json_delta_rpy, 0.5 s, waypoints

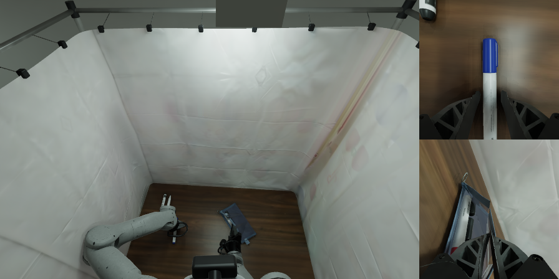R 381 -118 61, 97 -7 -24, 20 -37 91, 6. L 389 225 16, 14 0 -99, -2 -100 -1, 31. Camera -64 -1 1250, 69 1 -72, -1 -100 -2

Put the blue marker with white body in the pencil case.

{"right": {"position": {"x": 0.0, "y": -0.1, "z": -0.2}, "rotation": {"roll": 0.0, "pitch": 0.1, "yaw": 0.0}, "grip": 0.00}, "left": {"position": {"x": -1.4, "y": -11.7, "z": 7.8}, "rotation": {"roll": -1.7, "pitch": 0.0, "yaw": 1.2}, "grip": 0.00}}
